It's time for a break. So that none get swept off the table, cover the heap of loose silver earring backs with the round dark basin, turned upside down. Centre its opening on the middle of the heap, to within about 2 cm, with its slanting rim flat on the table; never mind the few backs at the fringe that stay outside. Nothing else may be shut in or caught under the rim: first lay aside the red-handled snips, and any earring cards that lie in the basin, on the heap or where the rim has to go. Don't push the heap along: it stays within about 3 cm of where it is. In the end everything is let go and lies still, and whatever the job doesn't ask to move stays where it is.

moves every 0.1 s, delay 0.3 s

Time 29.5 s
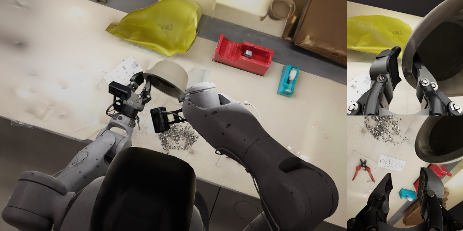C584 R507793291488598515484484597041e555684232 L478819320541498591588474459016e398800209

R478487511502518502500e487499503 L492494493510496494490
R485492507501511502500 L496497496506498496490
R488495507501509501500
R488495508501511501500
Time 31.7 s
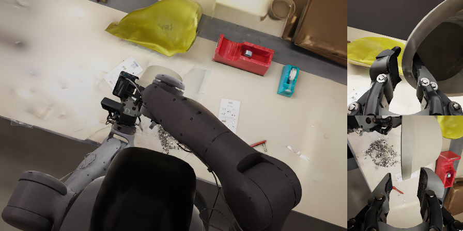C584 R487786300493597525538480590041e539684235 L474815317532475591587471461016e402801207

R503507504e507508508
R500508503
R499507503
R500507503
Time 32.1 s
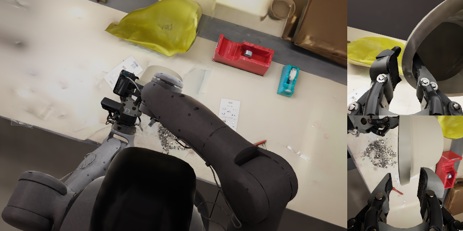C584 R488789302494597524539480590041e539686238 L474815317532475591587471461016e402801207

R501506503
R502504502500501499460
R502502502500501499460e503504504
R502501501500501500472e504503503
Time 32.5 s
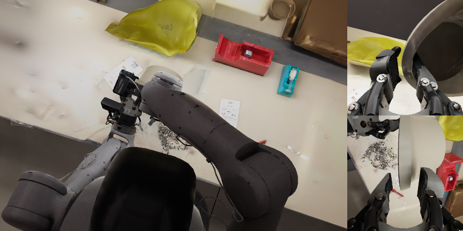C584 R487791302494597524539481590041e540688240 L474815317532475591587471461016e402801207

R502501501500501500482
R502500501500501500482
R502500501500500500482
R502500501
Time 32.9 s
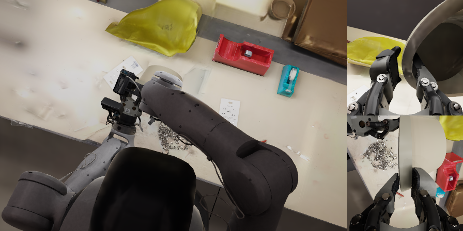C584 R487792303494597523539481590019e540689241 L474815317532475591587471461016e402801207

R501500501
hold
R502501501
R502501501
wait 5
L500500500500500500530
L500500500500500500530
L500500500500500500524
L500500500500500500507
hold
hold
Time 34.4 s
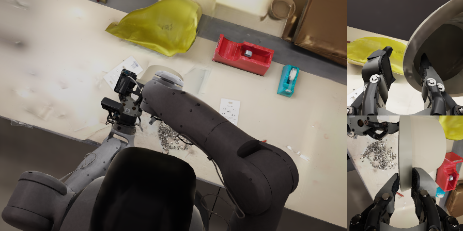C584 R488792303494597523539481590019e540689241 L474815317532475591587471461043e402801207

hold
L497503490
L493505480
L489508476
L486507478
R505504497503497500490 L480503489
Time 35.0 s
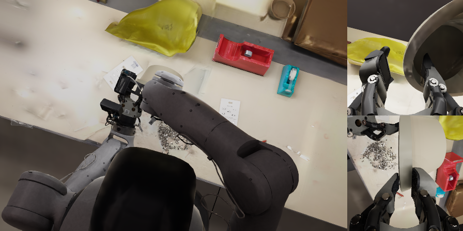C584 R488792303494597523539481590019e541689241 L472816314532474591588471461044e401800205

R510509493507495500490 L475500500
R516515487508493499490 L472496506
R518518484509491499490e520498494 L473496507
R519519483509490499490e521500495 L473496507
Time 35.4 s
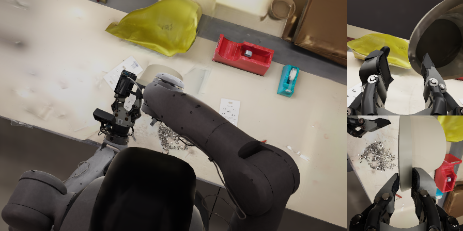C584 R489793303493596529536476590019e543688240 L465816309532474591587471461044e396797201

R517521481508491500490 L473496507
R516522481509491500490 L473497507
R515521481509491500490 L474497507
R515522480509490500490 L484498504e495495496
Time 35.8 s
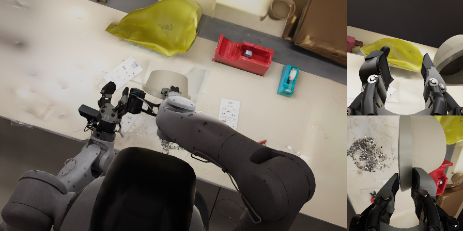C584 R495800297489591541524462590019e548687237 L454814312532474591587471461044e390794201

R514522480510490499490 L494500501e500498496
R513524478509490499490
R511524477509490499490e501514513
R511525477509490499490e499518517
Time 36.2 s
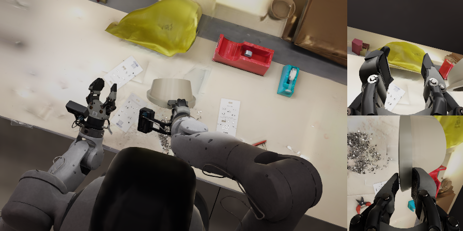C584 R500807292482582554512448584019e550688238 L448813314532474591587471461044e386792200

R509526475508490500490
R509526475508490499490
R508527475508490499490
R507527475508490499490
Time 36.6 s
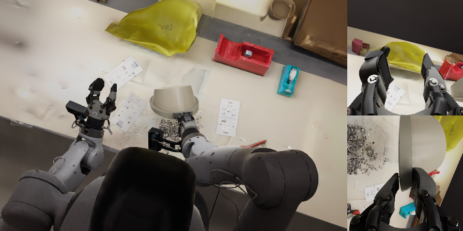C584 R503814285473573563500434575019e549694244 L448813314532474591587471461044e387792200

R507528475507490498490e538553519
R508527476507492500490
R508526478509492501490e557563503
R510527477510492501490e547564500
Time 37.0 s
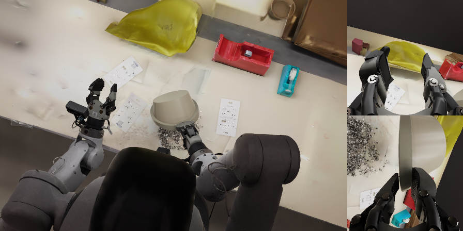C584 R505823277464564568487425564019e550708251 L448813314532474591587471461044e386792200

R510528476510492501490e534560498
R509522482506495500490e525542495
R508520484504497499490
R505514489505496500490
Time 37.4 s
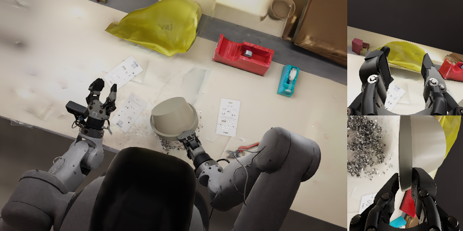C584 R506830271454553572481416550019e565726253 L448813314532474591587471461044e386792200

R504515487504495500490e525527486
R504511491503497500490e531521481
R505508494502499501490
R501506495503498501490
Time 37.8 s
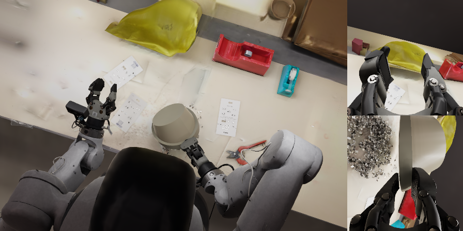C584 R508836265449549571476413542019e571738251 L448813314532474591587471461044e386792200

R501506494503497500490e520514483
R502508493502498500490e525515478
R503505496502499501490
R502505496502499500490
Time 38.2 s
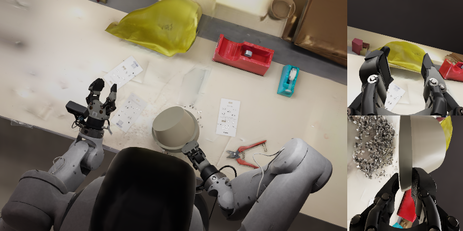C584 R509839263447546571475411538019e579744245 L448813314532474591587471461044e386792200

R500503497e513508485
R500502498e512506487
hold
hold
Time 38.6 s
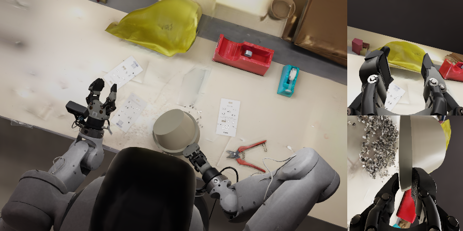C584 R510841261445544571473410535019e584748240 L448813314532474591587471461044e386792200

hold
R498499500
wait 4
R499505499
R499509498501501500490
R500512498501502500490e505517489
R500513498500503499490e507518487
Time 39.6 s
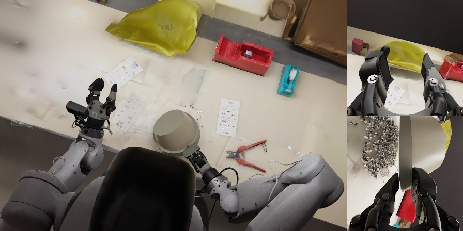C584 R510842261446544572474410535019e587750237 L448813314532474591587471461044e386792200

R502512498
R502511498
R503512498
R504514496e504512489
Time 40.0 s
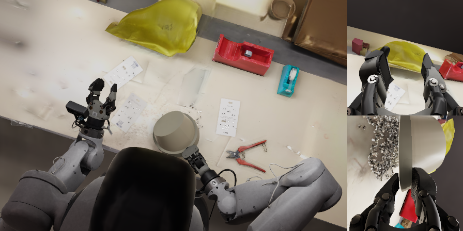C584 R509846261448543574475410535019e588756234 L448813314532474591587471461044e386792200

R504514496e506513487
R505514495
R506514496
R505514496
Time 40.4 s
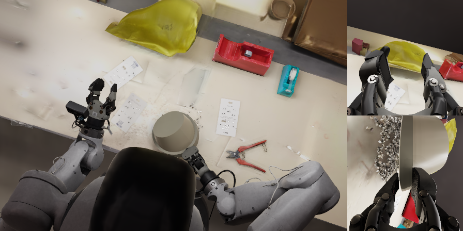C584 R509850260447542574476409535020e588760232 L448813314532474591587471461044e386792200

R505514496
R504514495e504511488
R505514495e505511486
R506514495
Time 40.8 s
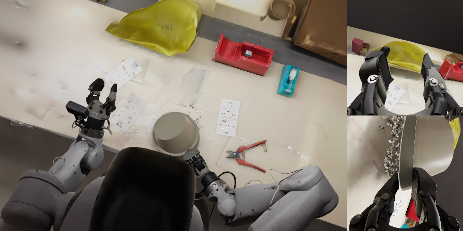C584 R511854259448542574476409535020e589763229 L448813314532474591587471461044e386792200

R505510496499501499514
R503506497500501499507
R502503498500501499505
R502502500
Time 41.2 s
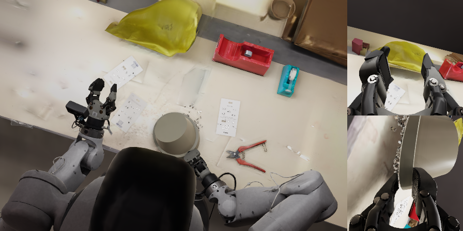C584 R511858258448543574475409535021e590766227 L448813314532474591587471461044e386792200

hold
hold
R505500496
R508499491
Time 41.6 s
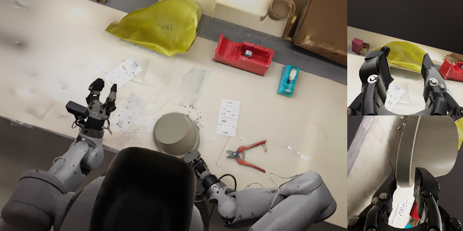C584 R512859257448543574475410535027e590767226 L448813314532474591587471461044e386792200

R510497487
R511496486e513495482
R511486487499500500515e518487478
R511477488499501500515
R512465487500501500528
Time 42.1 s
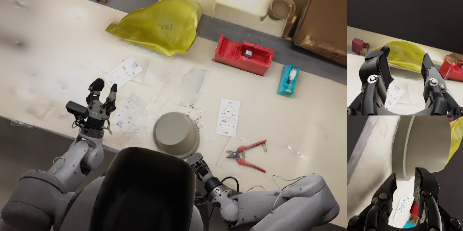C584 R514857253448543574475410534027e593765222 L448813314532474591587471461044e386792200

R513458485500500500520
R510473491499501500512
R506490498e506490489
R502500499
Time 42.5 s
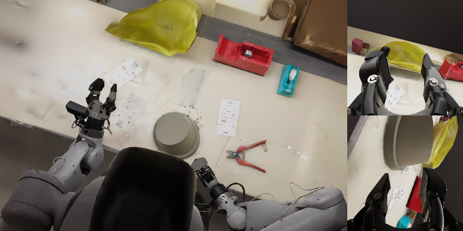C584 R518845248447543574475410534058e599758215 L448813314532474591587471461044e386792200

hold
hold
hold
hold
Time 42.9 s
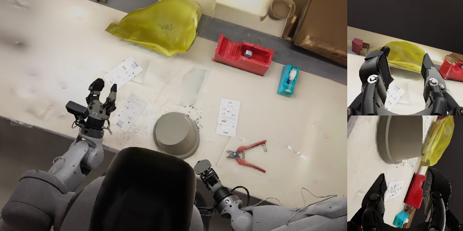C584 R520842247449543574475410535060e602753212 L448813314532474591587471461044e386792200

hold
hold
hold
hold
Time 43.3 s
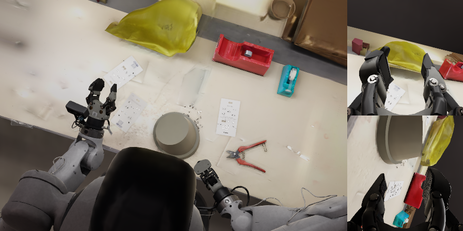C584 R520842247449543574475410535060e602753212 L448813314532474591587471461044e386792200

hold
hold
hold
hold
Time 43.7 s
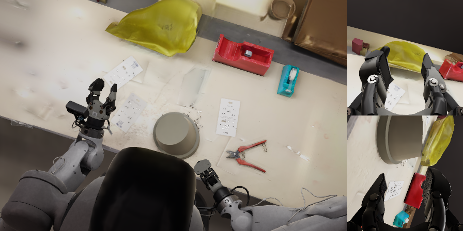C584 R520842247449543574475410535060e602753211 L448813314532474591587471461044e386792200

hold
hold
hold
hold
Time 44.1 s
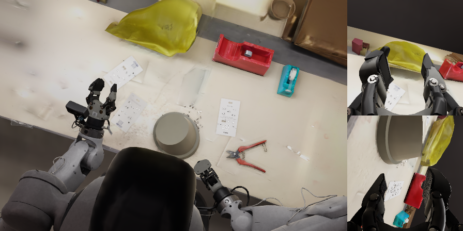C584 R520842247449543574475410535060e602753211 L448813314532474591587471461044e386792200

done
